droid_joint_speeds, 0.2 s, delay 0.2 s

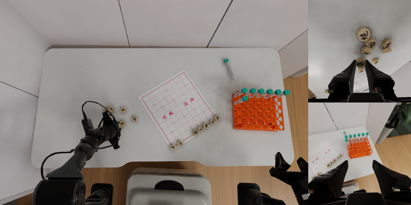R joints -19 24 -34 2 56 -2, 164 -351 272, 72 -17 -67, -24 -97 -2, 67. L joints 2 105 -34 -69 13 -36, 299 257 34, 32 -21 -92, 92 28 26, 25. Camera 210 92 938, 22 0 -98, -1 -100 0

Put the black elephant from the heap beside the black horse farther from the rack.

[0.00, 0.00, 0.00, 0.00, 0.00, 0.00, 0.32, -0.57, -0.06, -0.14, 0.78, 0.11, -0.08, 1.00]
